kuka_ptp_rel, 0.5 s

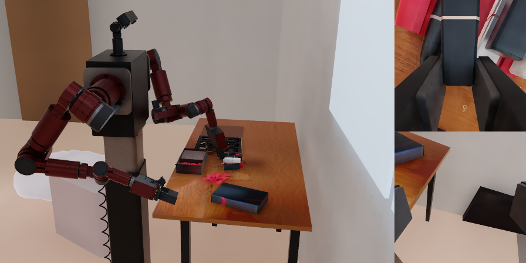R joints 53 -91 78 117 -51 -15 -154, 296 -440 126, 94 -1 -34, 10 -95 31, 78. L joints -109 -114 143 -80 13 107 -76, 434 163 39, 24 10 -97, 40 -92 0, 20. Camera 523 -1775 867, -10 93 -34, 99 11 0

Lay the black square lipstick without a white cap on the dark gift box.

L: PTP_REL {A1 -1.78, A2 -1.10, A3 -0.15, A4 -2.79, A5 -0.50, A6 4.64, A7 0.62}
L: GRIP(12.0)
